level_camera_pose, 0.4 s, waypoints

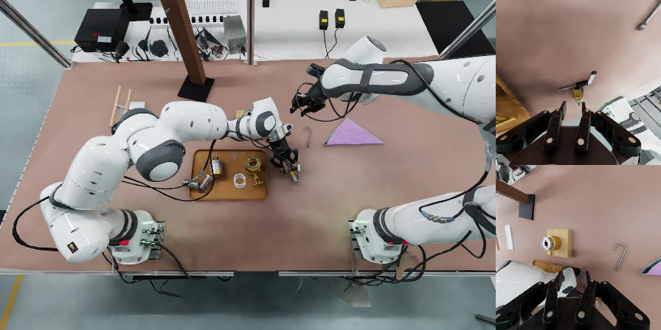R 205 712 507, -41 91 -1, 91 41 1, 50. L 186 880 304, 41 67 -62, 91 -36 20, 36. Camera 935, -1 94 35, 100 1 0
R551678377459591499591541501050 L546720326541567438591464520036

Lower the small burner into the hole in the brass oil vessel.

R551678377460591499591540501050 L549720328547567443588466532036
